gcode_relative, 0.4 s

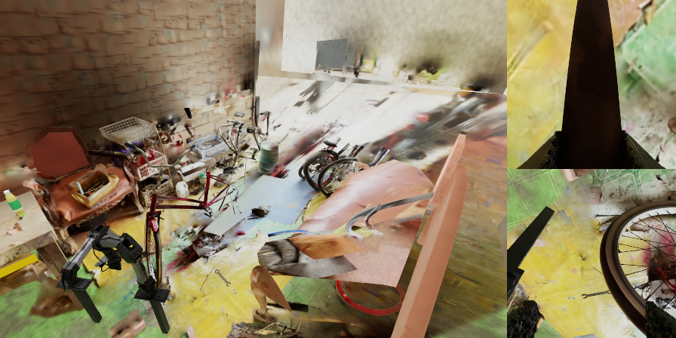R 87 -37 619, 7 -15 -99, 84 54 -2, 69. L 461 259 193, 15 2 -99, 16 -99 1, 36. Camera -818 -1054 2013, 84 11 -53, 13 -99 0

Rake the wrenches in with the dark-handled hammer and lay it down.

T1 G91 G1 X-4.6 Y1.8 Z-4.1 A-1.0 B-0.9 C2.1 S68.1
T2 G91 G1 X-16.2 Y1.0 Z-0.4 A0.0 B-0.9 C-0.1 S0.0
